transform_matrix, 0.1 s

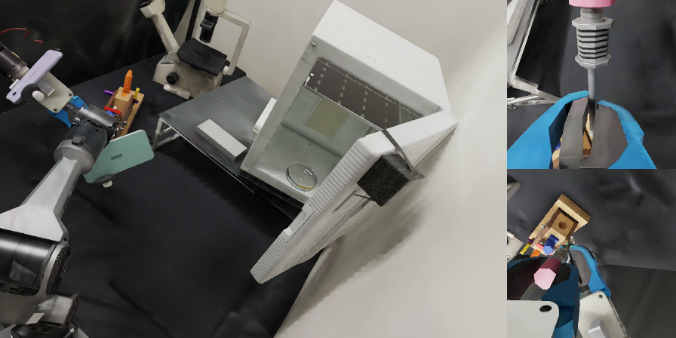R 329 -13 220, 47 49 -74, -88 37 -31, 26. L 375 44 148, 39 -74 -55, -84 -3 -55, 5. Camera -174 -509 867, 74 13 -66, 47 -80 37
right matrix: -0.116 -0.877 0.467 0.329 -0.790 0.366 0.491 -0.013 -0.602 -0.312 -0.736 0.220; gripper: 0.026
left matrix: -0.386 -0.836 0.390 0.375 -0.676 -0.032 -0.737 0.044 0.628 -0.547 -0.553 0.148; gripper: 0.005

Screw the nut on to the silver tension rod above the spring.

right matrix: -0.585 -0.669 0.459 0.331 -0.446 0.738 0.507 -0.011 -0.678 0.091 -0.730 0.216; gripper: 0.010
left matrix: -0.384 -0.837 0.390 0.374 -0.678 -0.031 -0.734 0.044 0.626 -0.547 -0.556 0.146; gripper: 0.000
